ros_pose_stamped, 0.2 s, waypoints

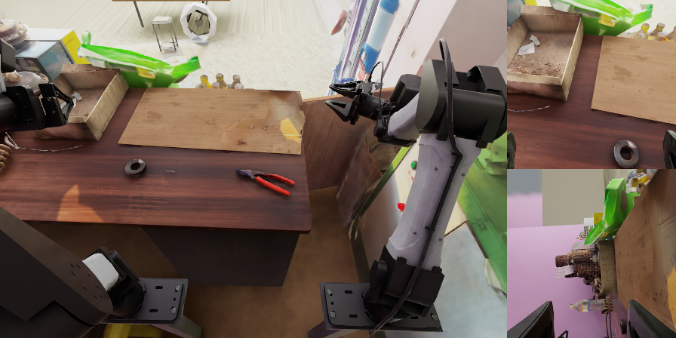R 510 -214 115, 52 85 -1, -3 1 -100, 49. L 271 397 259, 85 12 -51, 14 -99 1, 97. Camera -96 -8 543, 62 2 -79, 2 -100 -1
right_pose: {position: {x: 0.5097, y: -0.2138, z: 0.1152}, orientation: {x: -0.682, y: 0.203, z: -0.179, w: 0.680}}
right_gripper: {position: 0.0489}
left_pose: {position: {x: 0.2710, y: 0.3972, z: 0.2589}, orientation: {x: -0.867, y: -0.063, z: -0.493, w: 0.033}}
left_gripper: {position: 0.0975}

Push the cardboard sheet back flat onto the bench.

finished: true
